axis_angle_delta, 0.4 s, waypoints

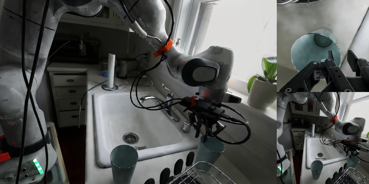R 548 -344 126, 0 -12 -99, -1 99 -12, 32. Camera 60 -503 493, 58 70 -42, 80 -59 11

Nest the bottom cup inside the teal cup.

position: -1.1 0.7 4.3; rotation: 0.20 0.98 -0.03 0.1; gripper: 3.8
